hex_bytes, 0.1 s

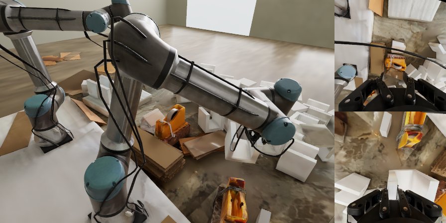R 374 553 614, 3 96 26, -97 -4 24, 22. L -120 336 945, 31 93 -21, 56 0 83, 64. Camera 754, 0 54 84, 100 0 0

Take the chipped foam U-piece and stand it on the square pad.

800800800800800800FF980080080080080080047D
